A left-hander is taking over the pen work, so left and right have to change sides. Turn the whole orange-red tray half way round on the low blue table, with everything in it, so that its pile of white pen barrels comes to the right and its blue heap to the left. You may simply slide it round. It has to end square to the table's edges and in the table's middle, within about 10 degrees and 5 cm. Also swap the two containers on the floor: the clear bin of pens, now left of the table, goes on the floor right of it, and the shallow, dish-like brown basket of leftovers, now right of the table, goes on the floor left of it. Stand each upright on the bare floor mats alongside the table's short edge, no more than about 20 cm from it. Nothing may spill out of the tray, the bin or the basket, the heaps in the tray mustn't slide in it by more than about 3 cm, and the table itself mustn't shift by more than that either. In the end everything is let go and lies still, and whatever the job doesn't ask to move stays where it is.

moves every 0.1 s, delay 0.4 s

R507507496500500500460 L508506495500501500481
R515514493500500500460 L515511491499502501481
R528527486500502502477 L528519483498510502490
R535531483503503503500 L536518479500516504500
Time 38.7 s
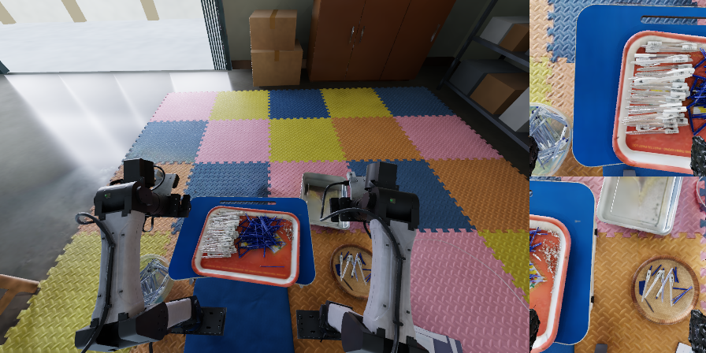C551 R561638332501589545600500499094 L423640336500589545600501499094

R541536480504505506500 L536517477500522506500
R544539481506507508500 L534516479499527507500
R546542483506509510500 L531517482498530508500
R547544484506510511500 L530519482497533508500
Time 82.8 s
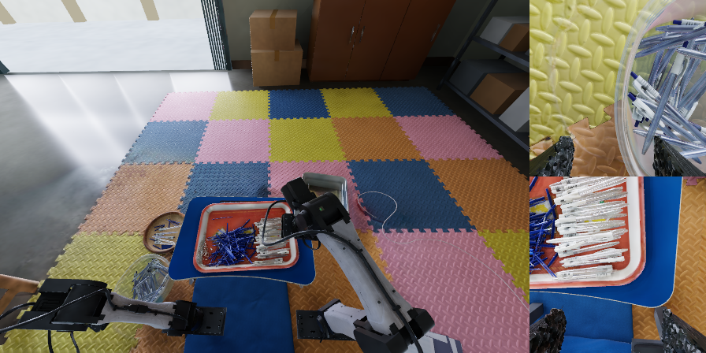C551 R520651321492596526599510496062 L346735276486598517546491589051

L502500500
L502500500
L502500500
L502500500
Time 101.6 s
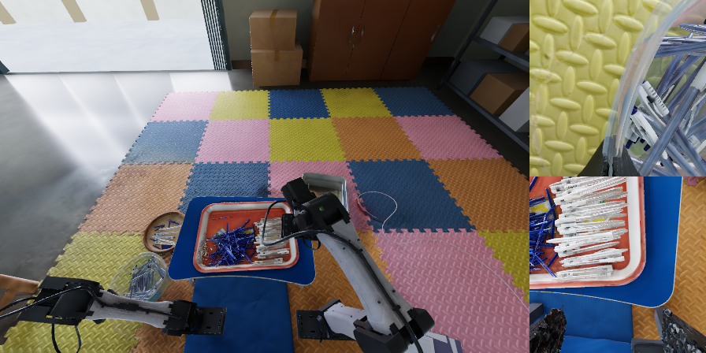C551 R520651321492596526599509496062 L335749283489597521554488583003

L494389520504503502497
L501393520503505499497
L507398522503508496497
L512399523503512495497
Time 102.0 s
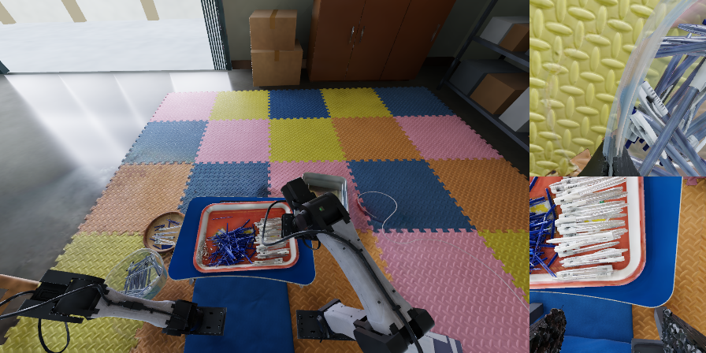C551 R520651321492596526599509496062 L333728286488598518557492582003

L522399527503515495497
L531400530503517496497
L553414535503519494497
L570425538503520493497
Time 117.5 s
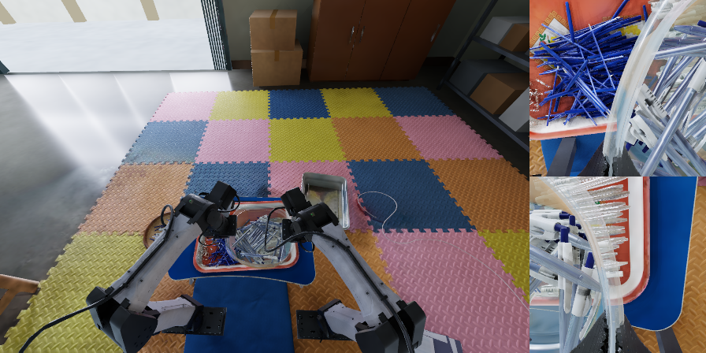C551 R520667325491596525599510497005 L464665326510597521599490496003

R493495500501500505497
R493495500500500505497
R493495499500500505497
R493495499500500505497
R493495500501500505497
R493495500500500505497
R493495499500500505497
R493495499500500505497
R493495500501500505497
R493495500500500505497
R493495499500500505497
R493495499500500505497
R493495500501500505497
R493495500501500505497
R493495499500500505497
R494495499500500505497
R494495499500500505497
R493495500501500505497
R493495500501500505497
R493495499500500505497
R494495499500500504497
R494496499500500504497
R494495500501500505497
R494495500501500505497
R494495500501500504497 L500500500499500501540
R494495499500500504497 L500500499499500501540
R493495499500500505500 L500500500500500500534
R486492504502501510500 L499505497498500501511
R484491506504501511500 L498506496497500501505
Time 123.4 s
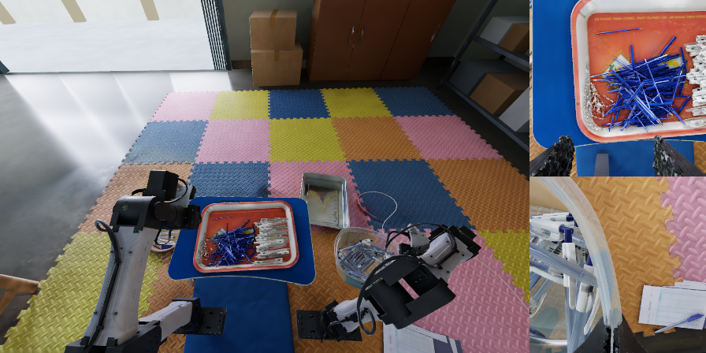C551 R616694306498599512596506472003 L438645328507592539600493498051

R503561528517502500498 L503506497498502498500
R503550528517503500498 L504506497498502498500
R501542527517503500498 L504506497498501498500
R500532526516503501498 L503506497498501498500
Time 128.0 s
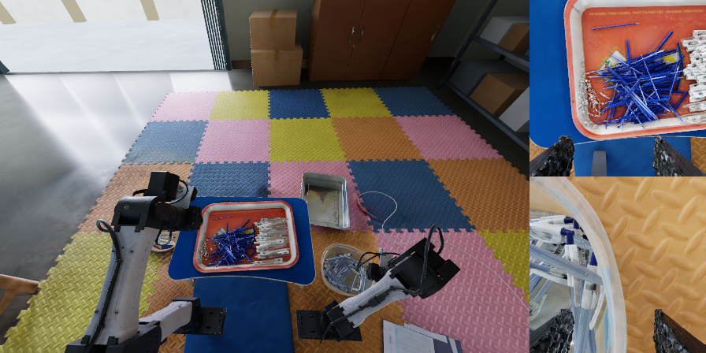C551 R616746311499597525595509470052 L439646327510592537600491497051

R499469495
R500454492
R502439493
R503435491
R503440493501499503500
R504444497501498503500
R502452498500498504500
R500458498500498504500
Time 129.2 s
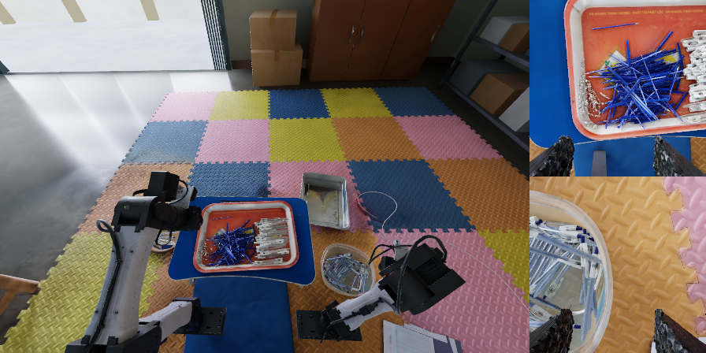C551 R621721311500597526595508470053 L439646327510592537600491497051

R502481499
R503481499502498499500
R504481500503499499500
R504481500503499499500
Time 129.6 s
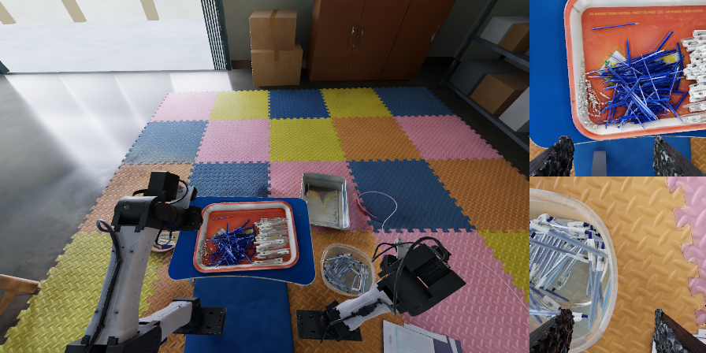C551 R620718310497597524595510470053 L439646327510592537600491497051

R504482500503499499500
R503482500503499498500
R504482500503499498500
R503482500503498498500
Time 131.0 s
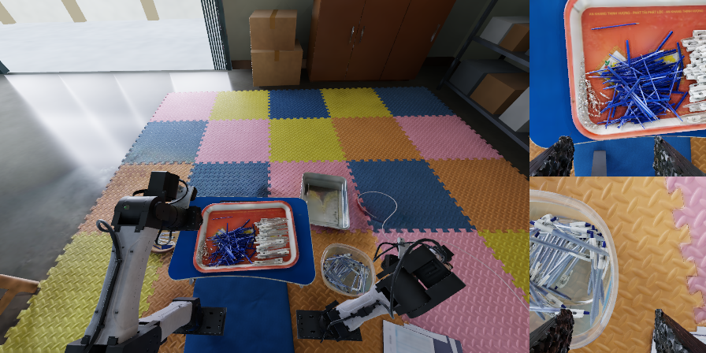C551 R621714310498597526595510470053 L439646327510592537600491497051

R501496500
R501496500
R501496500
R501496500
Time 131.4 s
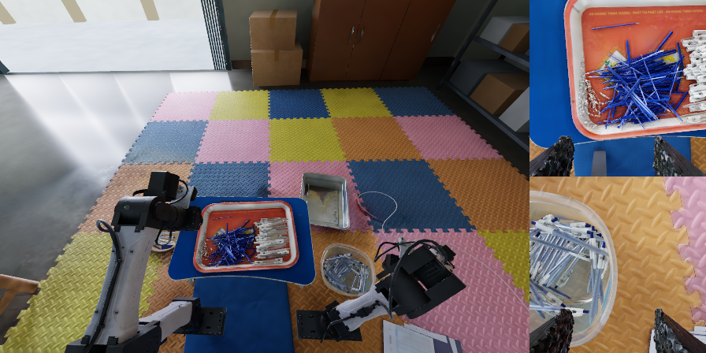C551 R620714310498597526595510471053 L439646327510592537600491497051

R501496500
R501496500
R501497500
R500498501
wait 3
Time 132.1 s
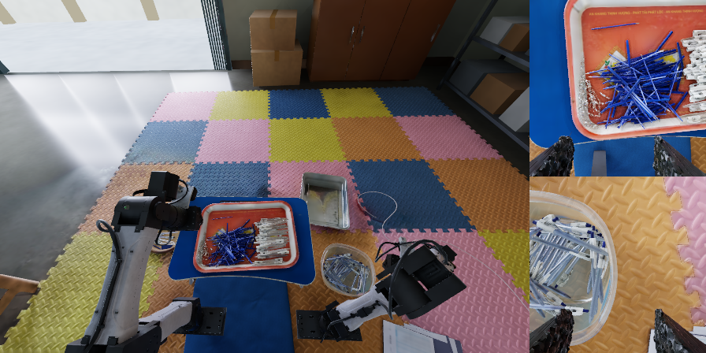C551 R621713310497597526595510472053 L439646327510592537600491497051

hold
hold
hold
hold
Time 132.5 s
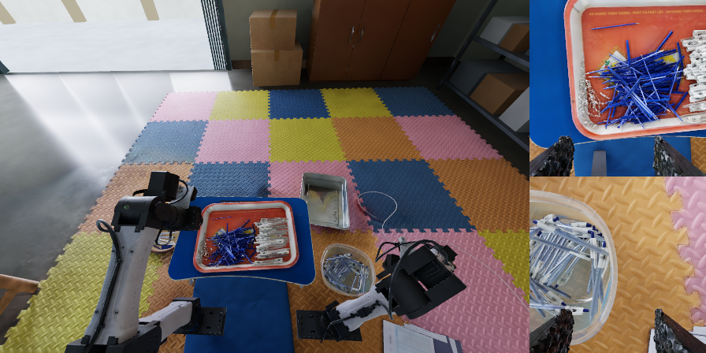C551 R621713310497597526595510472053 L439646327510592537600491497051

hold
hold
hold
hold
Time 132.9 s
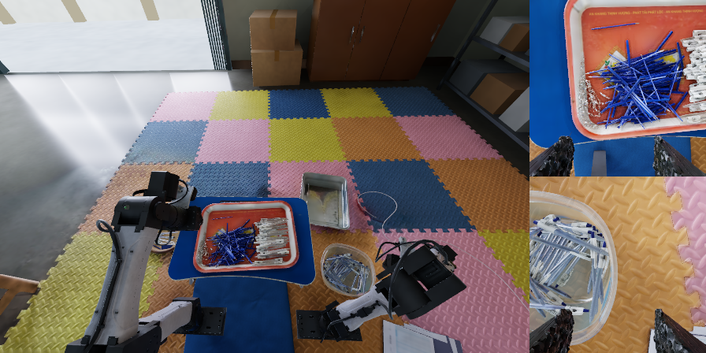C551 R621713310497597526595510472053 L439646327510592537600491497051

hold
hold
hold
hold
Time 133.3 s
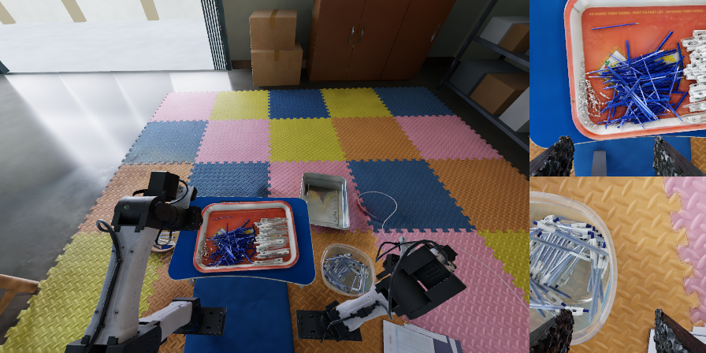C551 R621713310497597526595510472053 L439646327510592537600491497051

done
